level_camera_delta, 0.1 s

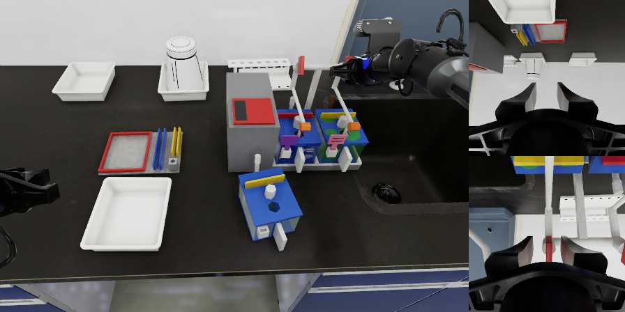R 300 366 589, -3 63 78, -100 0 -4, 35. L -296 334 244, 5 54 84, -100 3 4, 30. Camera 604, 2 75 66, 100 -3 0

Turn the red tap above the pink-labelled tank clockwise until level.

R497477504507500501501 L500500500500500500501
